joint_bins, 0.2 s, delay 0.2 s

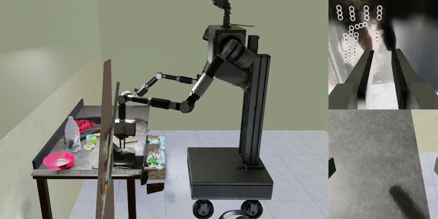R joints 111 -78 -88 -78 15 51 -6, 716 -412 73, 74 0 -67, 0 -100 0, 82. L joints -123 -89 111 -62 -12 91 -109, 696 371 41, 4 -1 -100, 100 1 4, 13. Torso joints 530. Base. Camera 440 2038 881, 1 -94 -34, -100 -1 0

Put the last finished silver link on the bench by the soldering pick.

128 128 128 128 128 128 128 255 128 129 128 128 127 127 129 38 128 128 128 128
